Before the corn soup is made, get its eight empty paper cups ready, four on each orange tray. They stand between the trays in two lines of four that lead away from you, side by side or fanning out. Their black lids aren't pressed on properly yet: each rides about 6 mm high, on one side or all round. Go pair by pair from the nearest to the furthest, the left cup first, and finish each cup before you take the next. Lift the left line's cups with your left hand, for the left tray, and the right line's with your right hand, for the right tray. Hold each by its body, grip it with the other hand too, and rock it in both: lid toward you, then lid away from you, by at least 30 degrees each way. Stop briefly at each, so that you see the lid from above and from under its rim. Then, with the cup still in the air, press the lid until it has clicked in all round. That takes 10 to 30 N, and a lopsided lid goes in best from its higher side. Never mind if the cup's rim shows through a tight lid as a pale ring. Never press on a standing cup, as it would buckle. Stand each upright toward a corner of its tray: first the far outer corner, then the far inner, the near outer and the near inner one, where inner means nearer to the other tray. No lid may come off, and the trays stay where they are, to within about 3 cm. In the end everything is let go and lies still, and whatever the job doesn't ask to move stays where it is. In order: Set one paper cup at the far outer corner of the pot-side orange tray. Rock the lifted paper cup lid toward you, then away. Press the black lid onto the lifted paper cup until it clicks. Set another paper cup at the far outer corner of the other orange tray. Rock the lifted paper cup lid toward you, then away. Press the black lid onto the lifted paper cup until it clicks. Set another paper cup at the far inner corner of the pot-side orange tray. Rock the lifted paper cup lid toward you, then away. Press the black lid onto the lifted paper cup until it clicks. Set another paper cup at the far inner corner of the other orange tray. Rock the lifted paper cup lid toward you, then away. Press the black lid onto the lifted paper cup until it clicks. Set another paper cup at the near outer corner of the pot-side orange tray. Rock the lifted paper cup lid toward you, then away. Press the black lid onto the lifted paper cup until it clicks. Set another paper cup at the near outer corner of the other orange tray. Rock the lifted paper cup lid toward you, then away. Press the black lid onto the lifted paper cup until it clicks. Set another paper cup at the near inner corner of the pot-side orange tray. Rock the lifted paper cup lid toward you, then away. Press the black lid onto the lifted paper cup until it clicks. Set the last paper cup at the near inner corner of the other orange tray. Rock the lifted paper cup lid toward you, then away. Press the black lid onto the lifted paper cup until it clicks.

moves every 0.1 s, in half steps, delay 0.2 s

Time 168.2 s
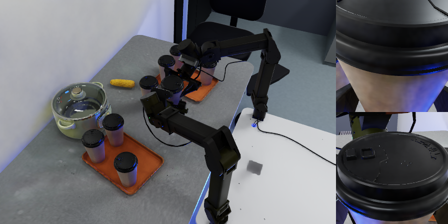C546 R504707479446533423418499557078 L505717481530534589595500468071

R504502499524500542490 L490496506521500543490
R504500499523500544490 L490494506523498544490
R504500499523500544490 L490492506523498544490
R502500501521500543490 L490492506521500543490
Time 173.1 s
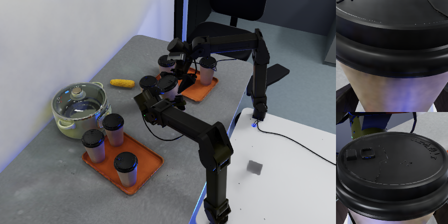C546 R503708479458537417425538554078 L507717480543537583588462472071

R502494499521502543490 L488496507523500544490
R502496499518500534490 L490494506518500534490
R502496501512500524490 L493494504512498524490
R502498501507500512514 L498496501507498512490
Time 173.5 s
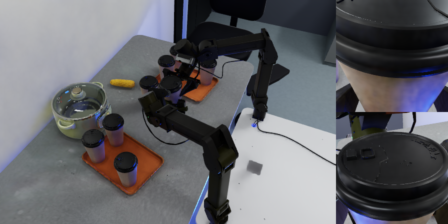C546 R504707479448535422419508558078 L505717481533535587594492468071

R502498499503500505511 L499498502505500505490
R502498499501500502509
R504494499
R502494501 L503504497
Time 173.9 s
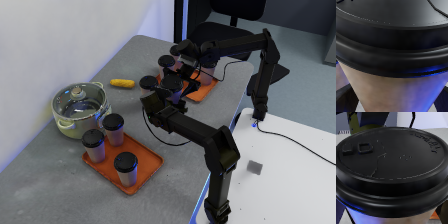C546 R504708479446535423419502558087 L505716482531534589595499468071

R502492501 L503504497
R517484521 L502504499
R532476542
R542470553
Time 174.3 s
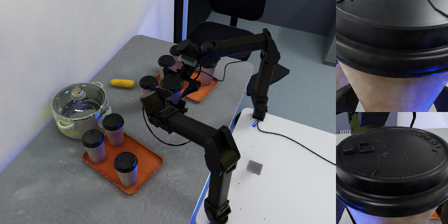C546 R504708479446535423419502558087 L505716482531534589595499468071

R542472551
R534454536
R525440521
R512432501500496494500
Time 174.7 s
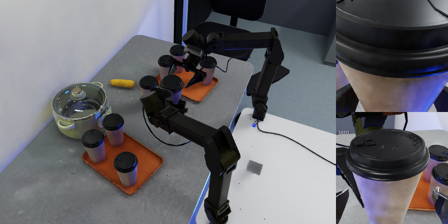C546 R510701489445534424419501559087 L505716482531534589595498468071

R501434488501498488500
R483460464501498488500
R470484450500500492500
R459502443500502494460
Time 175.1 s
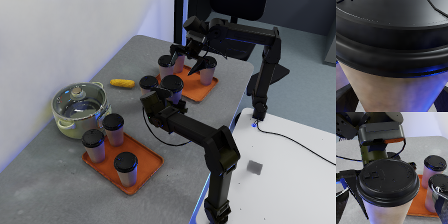C546 R511686488447535423418500557087 L505716482531534589595498468071

R455502444499504496460
R460504450499504498470
R463510455499502498490
R472514472
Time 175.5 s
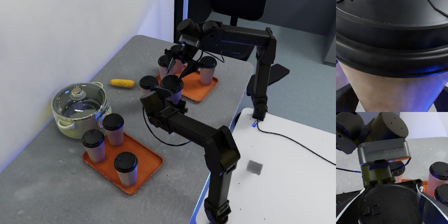C546 R504687478448537423418502557051 L505716482531534589595498468071

R483520485
R493526496
R496530499
R498518499
